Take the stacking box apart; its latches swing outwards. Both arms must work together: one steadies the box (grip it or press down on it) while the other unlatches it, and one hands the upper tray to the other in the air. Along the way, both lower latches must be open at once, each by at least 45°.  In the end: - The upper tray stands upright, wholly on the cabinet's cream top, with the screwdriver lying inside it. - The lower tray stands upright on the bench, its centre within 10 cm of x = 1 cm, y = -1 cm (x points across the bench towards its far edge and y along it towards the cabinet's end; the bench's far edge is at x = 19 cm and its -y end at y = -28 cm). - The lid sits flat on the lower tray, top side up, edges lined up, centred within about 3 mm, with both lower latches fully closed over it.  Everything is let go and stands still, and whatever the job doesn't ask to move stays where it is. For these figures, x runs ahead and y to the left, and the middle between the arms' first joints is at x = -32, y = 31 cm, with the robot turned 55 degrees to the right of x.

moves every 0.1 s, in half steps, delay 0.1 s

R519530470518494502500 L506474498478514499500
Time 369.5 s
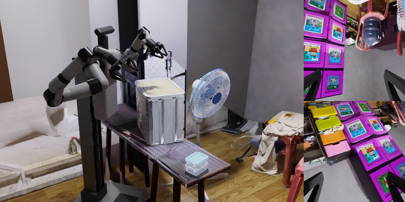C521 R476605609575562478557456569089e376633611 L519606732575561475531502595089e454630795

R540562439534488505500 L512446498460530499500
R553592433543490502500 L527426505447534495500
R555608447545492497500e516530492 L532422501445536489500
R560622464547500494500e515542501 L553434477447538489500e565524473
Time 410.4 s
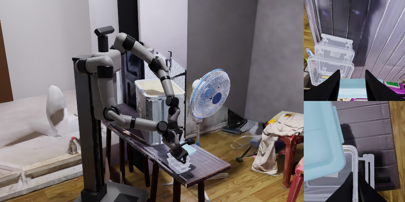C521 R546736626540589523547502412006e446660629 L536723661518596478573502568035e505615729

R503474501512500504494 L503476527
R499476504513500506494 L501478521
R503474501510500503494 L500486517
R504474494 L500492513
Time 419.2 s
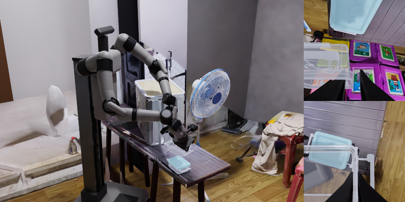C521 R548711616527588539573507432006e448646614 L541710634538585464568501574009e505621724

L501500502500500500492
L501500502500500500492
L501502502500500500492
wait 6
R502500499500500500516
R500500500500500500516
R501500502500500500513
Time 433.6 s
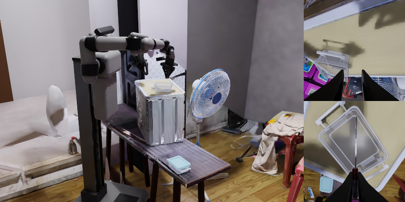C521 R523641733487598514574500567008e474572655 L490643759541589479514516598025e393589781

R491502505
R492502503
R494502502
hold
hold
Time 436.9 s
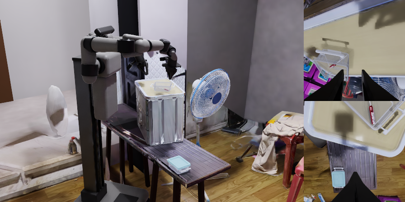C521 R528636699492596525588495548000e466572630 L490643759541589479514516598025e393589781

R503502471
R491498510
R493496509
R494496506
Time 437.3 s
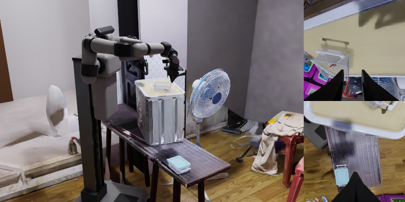C521 R529637695492596526589496545000e464574624 L490643759541589479514516598025e393589781

R495496504
R495496504
R497498503
hold
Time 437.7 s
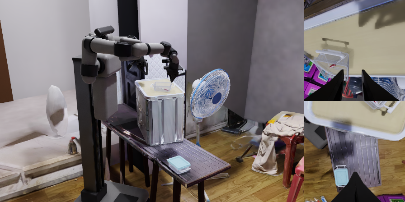C521 R528637696491596527589495546000e464574624 L490643759541589479514516598025e393589781

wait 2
R504500501e502504499
R517498505506502498500e507516495
R535498509513506493500e514534491
R556504504519512489500e518554485
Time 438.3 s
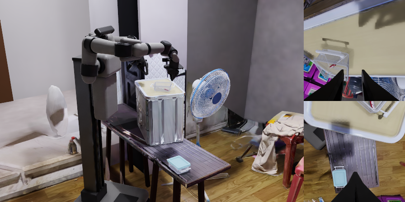C521 R531635698493595530588492546000e465578623 L490643759541589479514516598025e393589781

R575506501525516487500e521570482
R589506494527522486500e524586483
R600514478531530487500e520602485
R606528458534536488500e514614486
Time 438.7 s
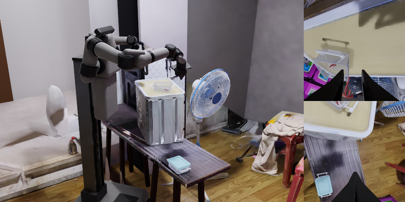C521 R548633697509587548591473531000e469593620 L490643759541589479514516598025e393589781

R612548431533544493500e507624489
R607570407533552497500e499632496
R597598383532558501500e486636503
R577632363530562506500e475636509
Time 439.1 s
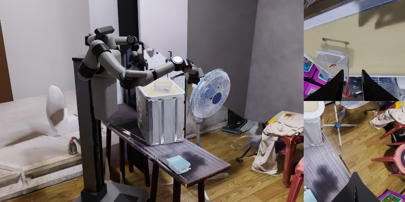C521 R571642680534572560593464492000e468617619 L490643759541589479514516598025e393589781

R552668346524564513500e463634515
R520696340519564519500e455628524
R486718344517562524500e447620529
R450730357512560528500e442608533
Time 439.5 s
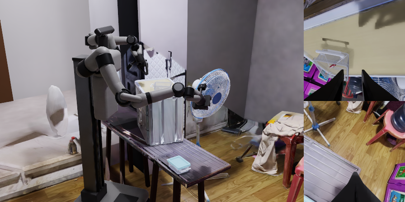C521 R578675646553568551581476447000e461642623 L490643759541589479514516598025e393589781

R420732373509554531500e439594536
R400716397507548532500e441580538
R392692417502540531500e447564536
R397656443501532527500e454550533
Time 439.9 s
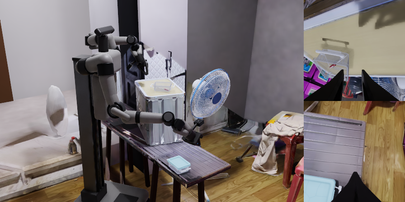C521 R561717622553577535562493422000e450658629 L490643759541589479514516598025e393589781

R417616463501524521500e464536525
R447572481500514513500e478520516
R478530493499506504500e492508507
R495508498
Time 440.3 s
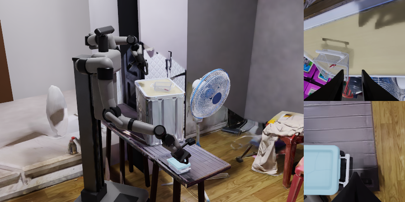C521 R549732618549582531553500415000e445664633 L490643759541589479514516598025e393589781

R499504496
R497506497
R497506497
R499504496
hold
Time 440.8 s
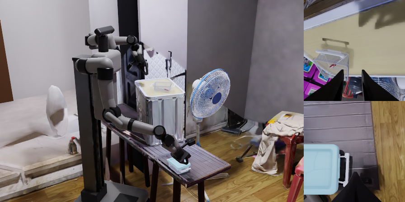C521 R549732617549582530553500415000e445664633 L490643759541589479514516598025e393589781

hold
hold
R499520496498504501500 L512496481485508493500
R498538494496504499500 L522492460468514488500
R499546496496504499500 L540482433460516482495
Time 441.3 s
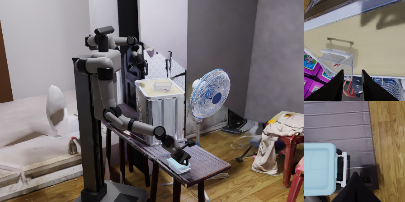C521 R549737616550582527551498414000e446663633 L491643755542584467519528594025e395591783

R501544497497504497500 L554474411457518479495e538526531
R508538497496502495500 L557472391461514486494e558492539
R508536499496502495500 L564468386473506490500
R506524504 L561476377488500496495
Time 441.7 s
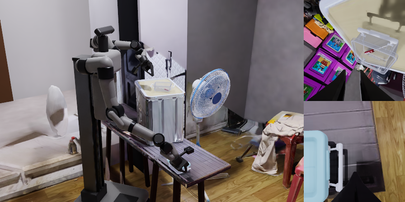C521 R548747615552582523548495412000e450662635 L504636734549566443530549582018e405590788

R503510509 L549490373495496504500
R501500510 L546496372503494508495
R498496511500498500500 L546504372507492508500
R495498515503500501500 L542512371513492506500
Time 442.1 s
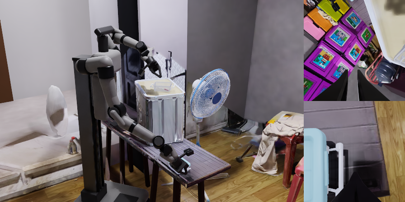C521 R549747617553582523548493413000e451661636 L516635709552566446522551583012e431575790

R487506517506502504500 L536522373515492507500
R484508520506502506500 L529542377520492508500
R488504525508500506500 L525554383523492505500
R488502525510498505500 L518578394528496501494
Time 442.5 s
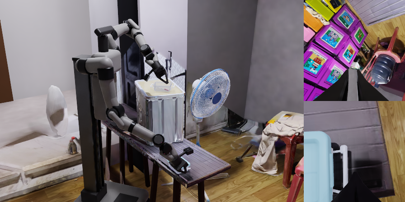C521 R548747619551583523547496412000e449663637 L524641685554574460512540591012e465566778

R487502524512500504500 L516590401531502498494e656538388
R486504522510500503500 L506610415535510496494e634558385
R486504522510500503500 L501622425536512494500
R488504521508500504500 L493634445540520494500
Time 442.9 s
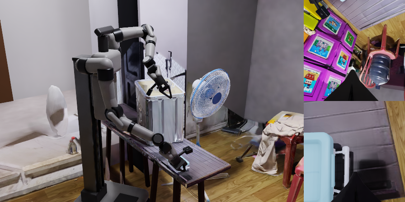C521 R546747622550582527546501411000e447665638 L528662670557580479515515598000e492574757

R491504516506500504500 L487638456541528496500
R497502510 L486638471544532497500e545584412
R503500503 L485640480545536497500e534592422
R510500505 L482638485545540501500
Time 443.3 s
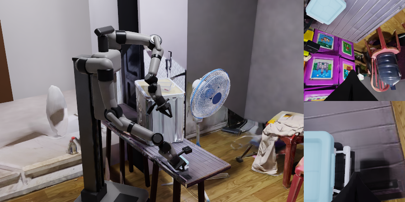C521 R545748623548583528546503411000e447665638 L528690664557582493535483592000e502588736

R518498509506496500500 L481636490544542506500
R518492509506496498500 L483626495543544508500
R510490505 L482620496544546510500
R505496507 L482612496543544513500e486588437
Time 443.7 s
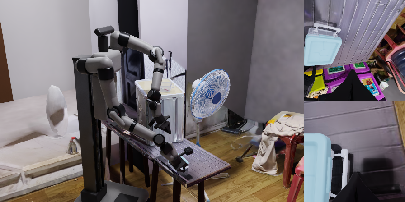C521 R546749624548583530546505412000e450663638 L527716666554584506560457567000e504604721

R502496506 L481606494539544514500e479592440
R504496505 L479578495525530512500
R501498504 L482548491516518509500
R503496503 L486522490506510506500
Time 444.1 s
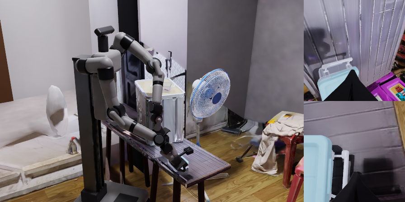C521 R547748624548582530547505412000e450663638 L524733667549586513576450541000e501616712

L495506493
hold
hold
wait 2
L500520500
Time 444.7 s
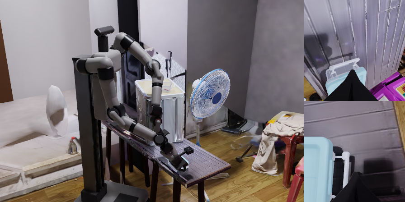C521 R547748624548582531547506412000e451663638 L524733665549586513577451540000e499619709

L503538501500504500500
L501548502
L492548496501504502500
L491552493
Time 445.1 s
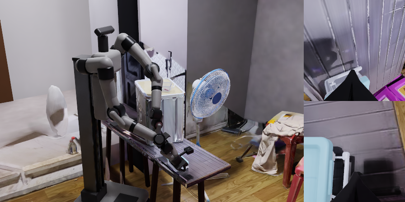C521 R547748624548582531547506412000e451663638 L525741666550586512578450538000e497625708

L492558496
L494542496
R501500502 L494524489
R499498504503498501500 L501506478
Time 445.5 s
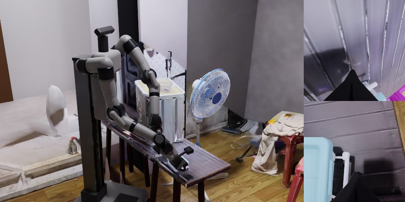C521 R547748624548582531547506412000e451663638 L524750666549586512578451538000e493632705

R500500506504498501500 L507500476
R497500510505498502500 L507494476497500499500e495506493
R491506518508496504500 L501492472e499504496
R491506522505498502500 L500492477496500499500
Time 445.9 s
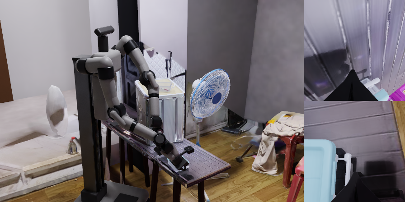C521 R548746625548581534548508413000e451663638 L526749664549586512579450537000e491633703

R486508522501502502500 L503492478495500498500
R482512521496506501500 L503490480
R482516515494508500500 L502488480
R479516512494506502500 L504486482
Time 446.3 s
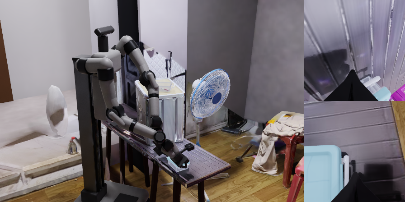C521 R549745628551580532547505412000e448665639 L526749662549586511579450537000e491633703

R480512509497504503500 L505486485
R480512515502498506500 L507482483
R480510515505496509500 L508478480
R479512520510494509500 L508478476
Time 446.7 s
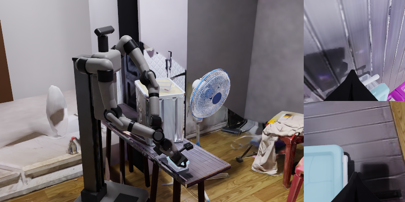C521 R547744628551581530546504411000e446666640 L526748662549586511579450536000e492632703

R483512525512492509500 L511478471
R483514525511494507500 L510480467
R481516526509494507500 L508480461493500498500
R481518530509496507500 L509482459490500497500
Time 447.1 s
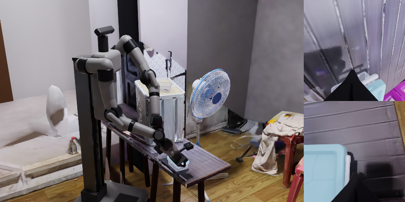C521 R547743628548581534548508413000e446666639 L527746661549586512579450536000e492631703

R480520534509496507500 L508482455490500497500
R480520534508496506500 L506486458490500497500
R478522535508496506500 L501488461491500499500
R478522535508496506500 L498492469492500501500
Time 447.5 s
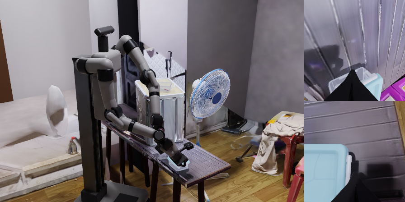C521 R547743628548581535549508413000e446665638 L529745659551585511578449537000e492630702

R480522533508496506500 L497492473494500500500
R480522533508496506500 L497492473494500500500
R480522533508496506500 L497492473494500500500
R479522531506496506500 L497492473494500500500
R480522533506496506500 L497492473494500500500
R480522533508496506500 L497492473494500500500
R479522531508496506500 L498492475494500500500
R487518534506498506500 L500498489496498501500
R494516536504498505500 L504502505499496503500
R501514546 L507502519
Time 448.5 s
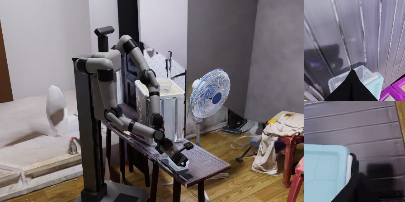C521 R548743629548580535549508413000e447665639 L529745660550586511578450537000e492630702

R507516555502498506500 L515502531501496504500
R505518557502498506500 L522500533
R506516553 L525496529500496500500
R505516549 L524494527500496500500
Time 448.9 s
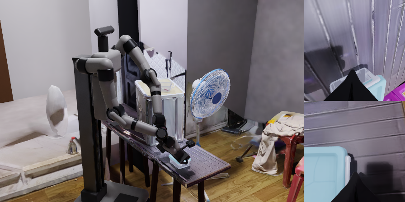C521 R551743637548580536549509414000e450664642 L532746668548587515578450537000e494630705

R506514547 L522494522500496500500
R506512540 L517496517
R504512535499498504500 L514496516500496500500
R502508516497498503500 L505496509
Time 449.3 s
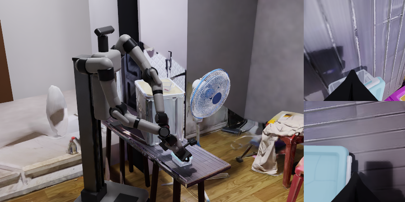C521 R554743643548580536550509414000e453663644 L535746674547586517578450538000e496629708

R499504503 L499496504501498502500
R499500490 L498492507
R498498484 L495488510
R489472474 L483462506
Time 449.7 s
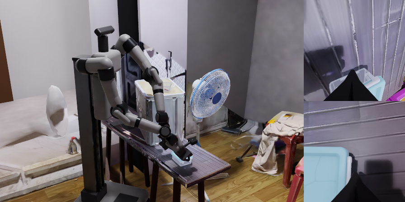C521 R555742644547580537551510414000e452663644 L533745675545588516579452538000e497626711

R477450466 L479440507
R472436457 L480422503e532442548
R463444460 L479416507e529442551
R474474473 L489450512
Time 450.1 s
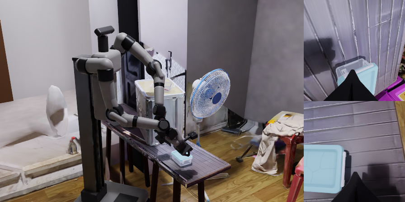C521 R552728636547580536551509414000e447665640 L526731675546588516579452538000e502618716

R486500490 L508482510
R488512502 L510496503
R490510501 L506498500
R490510501 L504498501
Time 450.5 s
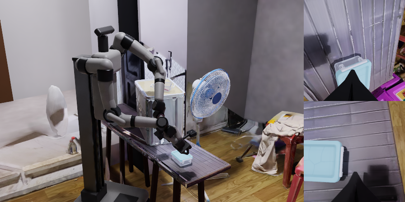C521 R551727635547581535551508414000e445666638 L526729676546587516579451538000e503615719

R492510501 L504498499
R494506500
R496504499
R497504499
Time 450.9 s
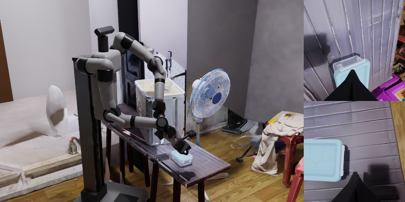C521 R551728635547581535550509414000e444666638 L527729676547587517578451538000e503615719

hold
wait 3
R497492497499502498530 L497492499500500500530
R494486494499502498530 L493486498500500500530
R489484493498500501540 L490482495500500500540
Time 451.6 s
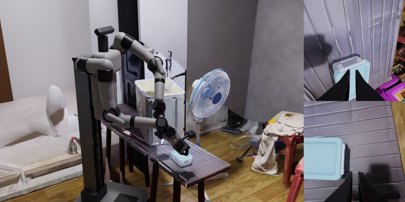C521 R550727635547581535549509413025e443667638 L526728676546587517578451539026e503614719

R490482495500500500535 L492480494499500498534
R494484494500500500532 L494484496497502499532
R494490494500500500518 L497488497498502501518
R497494497500500500507 L500492500500500500507
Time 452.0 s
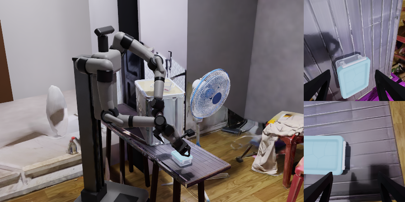C521 R548725633546582535549509414068e441667637 L524725676546587517578451538068e504613720

R500496500 L500496500
hold
hold
hold
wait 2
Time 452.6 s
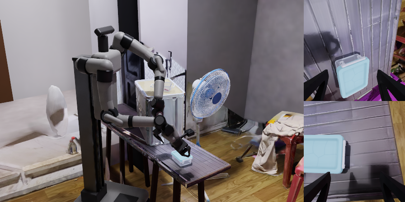C521 R548725633546581535550509414069e441667637 L524725676546587517578451538069e504612720

hold
hold
hold
hold
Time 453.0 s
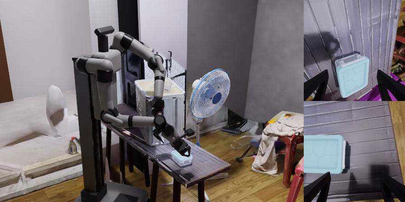C521 R548724633546581535550509414069e441667637 L524725676546587517578451538069e504612720

hold
hold
hold
hold
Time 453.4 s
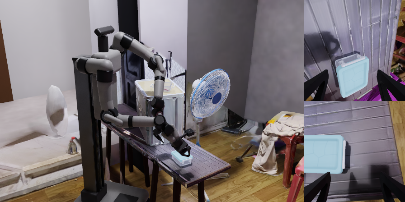C521 R548724633546581535550509414069e441667637 L524725676546587517578451538069e504612720

done
